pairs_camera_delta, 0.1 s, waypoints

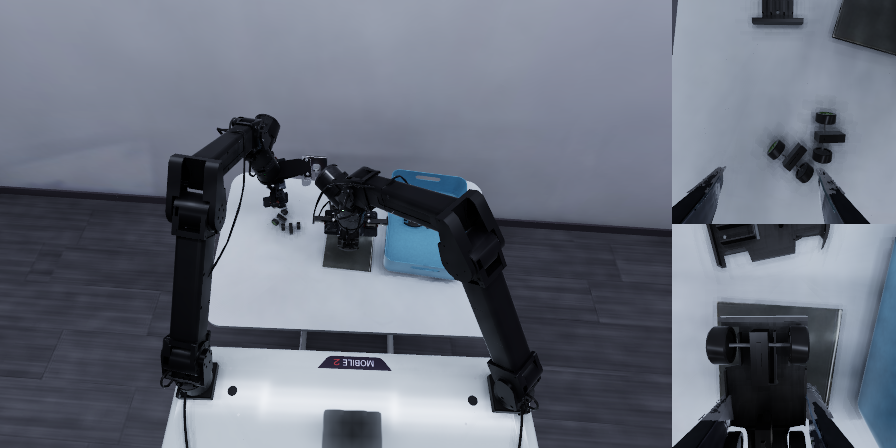R 32 21 1006, -2 35 94, 100 5 0, 49. L -138 -73 1065, 25 50 83, 12 83 -54, 61. Camera 938, 1 -54 -84

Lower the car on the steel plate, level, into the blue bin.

R: position x=+52 y=-20 z=-19 rotation rx=+2.5 ry=+0.6 rz=-0.6 grip=-13 | L: position x=+34 y=-1 z=+6 rotation rx=+0.2 ry=-0.6 rz=-0.2 grip=-1
